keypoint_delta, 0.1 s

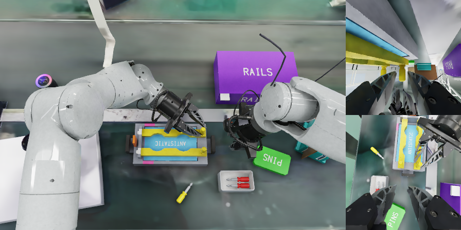R 176 724 222, -28 96 -2, -4 1 100, 31. L 94 786 277, 78 44 -45, 51 -1 86, 26. Camera 859, 1 92 38, 100 -1 0

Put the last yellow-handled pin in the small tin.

R472505475490489470469494476 L484491510503500503498500495
